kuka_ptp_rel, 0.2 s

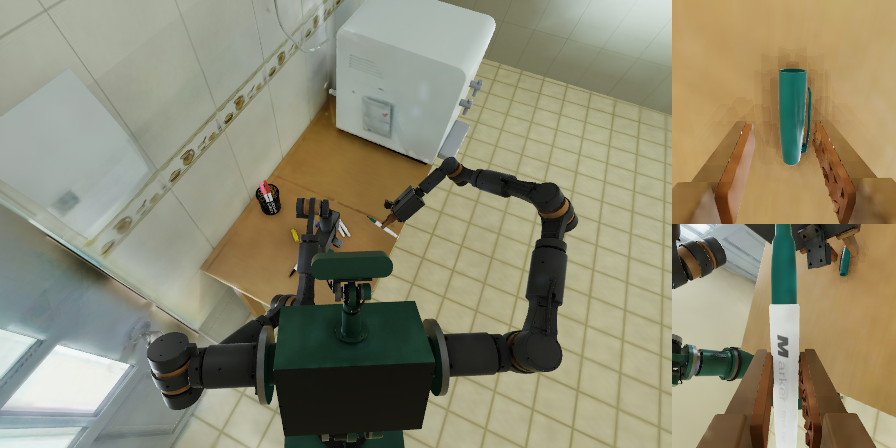R joints 36 68 132 64 -1 71 -65, 441 -150 200, -40 70 -59, 73 -14 -66, 10. L joints 3 132 67 58 44 -109 -72, 451 43 32, 2 -1 -100, -90 43 -2, 26. Camera -119 46 1204, 49 -3 -87, -5 -100 1

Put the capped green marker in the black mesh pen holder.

R: GRIP(0.0)
L: PTP_REL {A1 2.15, A2 -0.25, A3 0.43, A4 0.70, A5 -0.06, A6 1.34, A7 0.47}
L: GRIP(25.6)
